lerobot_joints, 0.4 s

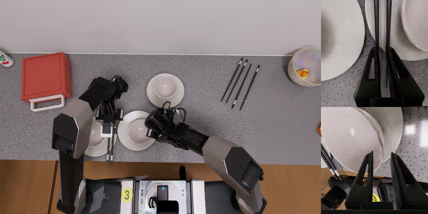R joints 53 121 -87 30 5 68, 255 35 80, 10 38 -92, -23 -89 -39, 21. L joints -22 130 -106 79 4 157, 308 221 70, -27 14 -95, 0 99 14, 13. Camera 151 11 843, 28 0 -96, 1 -100 1
{"right_j1.pos": 53.0, "right_j2.pos": 120.8, "right_j3.pos": -87.2, "right_j4.pos": 30.2, "right_j5.pos": 4.5, "right_j6.pos": 68.3, "right_grip.pos": 22, "left_j1.pos": -21.5, "left_j2.pos": 129.7, "left_j3.pos": -106.3, "left_j4.pos": 78.9, "left_j5.pos": 3.6, "left_j6.pos": 157.5, "left_grip.pos": 14}

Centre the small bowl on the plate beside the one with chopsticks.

{"right_j1.pos": 53.1, "right_j2.pos": 123.5, "right_j3.pos": -86.4, "right_j4.pos": 27.5, "right_j5.pos": 4.5, "right_j6.pos": 68.3, "right_grip.pos": 23, "left_j1.pos": -11.9, "left_j2.pos": 123.8, "left_j3.pos": -107.7, "left_j4.pos": 81.2, "left_j5.pos": 2.4, "left_j6.pos": 150.3, "left_grip.pos": 13}
